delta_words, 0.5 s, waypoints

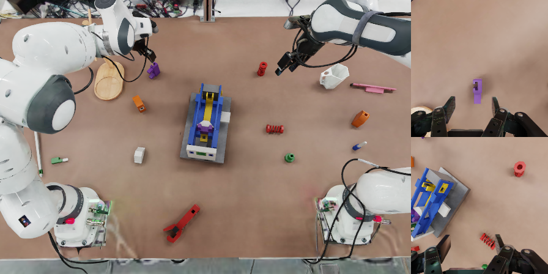R 291 766 538, -33 94 -13, 81 35 48, 70. L -262 892 702, 12 97 19, 80 2 -60, 60. Camera 1039, 0 94 34, 100 0 0

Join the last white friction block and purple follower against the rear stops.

R right 0 tipaway 0 open 1 L right 6 down 5 away 6 tipright 2 close 1
